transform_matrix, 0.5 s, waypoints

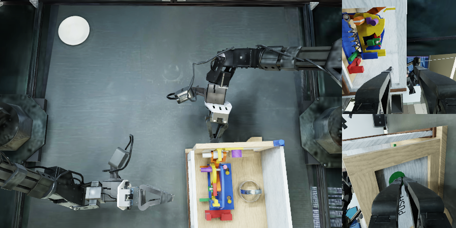R -42 -108 103, -87 12 -47, 46 -9 -88, 0. L -176 7 156, 4 -100 4, 1 4 100, 31. Camera -122 3 857, 20 0 -98, 1 -100 0
right matrix: 0.150 0.465 -0.873 -0.042 0.989 -0.086 0.124 -0.108 -0.017 -0.881 -0.472 0.103; gripper: 0.000
left matrix: 0.999 0.011 0.042 -0.176 0.042 0.042 -0.998 0.007 -0.013 0.999 0.042 0.156; gripper: 0.031

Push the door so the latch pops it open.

right matrix: 0.215 0.465 -0.859 -0.025 0.977 -0.102 0.189 -0.109 0.000 -0.879 -0.476 0.108
left matrix: 0.999 0.011 0.045 -0.176 0.044 0.043 -0.998 0.007 -0.013 0.999 0.042 0.156; gripper: 0.032
